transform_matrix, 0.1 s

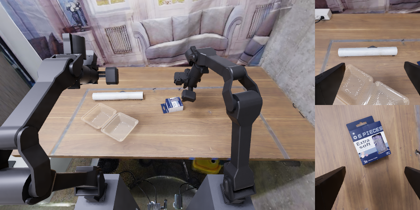R 430 -114 119, 18 23 -96, 98 -16 14, 86. L 351 257 276, 76 2 -65, 2 -100 -1, 86. Camera -146 5 631, 69 3 -72, 1 -100 -2
right matrix: 0.118 0.977 0.179 0.430 0.960 -0.158 0.231 -0.114 0.254 0.145 -0.956 0.119; gripper: 0.086
left matrix: 0.648 0.017 0.761 0.351 0.007 -1.000 0.017 0.257 0.761 -0.005 -0.648 0.276; gripper: 0.086

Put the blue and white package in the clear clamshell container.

right matrix: -0.155 0.987 0.041 0.447 0.963 0.142 0.230 -0.081 0.221 0.075 -0.972 0.086
left matrix: 0.648 0.017 0.761 0.351 0.007 -1.000 0.017 0.257 0.762 -0.005 -0.648 0.277
